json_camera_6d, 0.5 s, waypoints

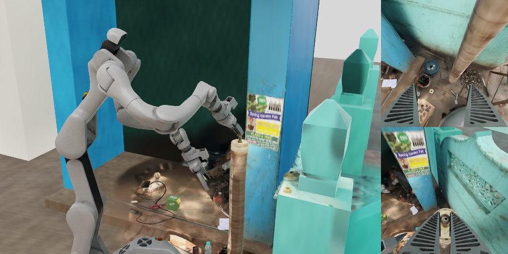R 254 28 2087, 53 51 68, 66 26 -71, 22. L 100 329 2342, 49 83 26, -10 35 -93, 119. Base. Camera 1885, 0 -94 -34
{"right": {"position": [0.254, 0.028, 2.087], "rotation": [0.538, -0.819, 0.199, 0.656, 0.259, -0.709], "gripper": 0.022}, "left": {"position": [0.100, 0.329, 2.342], "rotation": [0.865, -0.434, -0.251, -0.096, 0.347, -0.933], "gripper": 0.119}, "base": [0.000, 0.000, 0.000]}

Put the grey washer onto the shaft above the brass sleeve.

{"right": {"position": [0.256, 0.030, 2.087], "rotation": [0.546, -0.814, 0.198, 0.646, 0.258, -0.718], "gripper": 0.016}, "left": {"position": [0.100, 0.330, 2.342], "rotation": [0.866, -0.433, -0.250, -0.096, 0.347, -0.933], "gripper": 0.119}, "base": [0.000, 0.000, 0.000]}
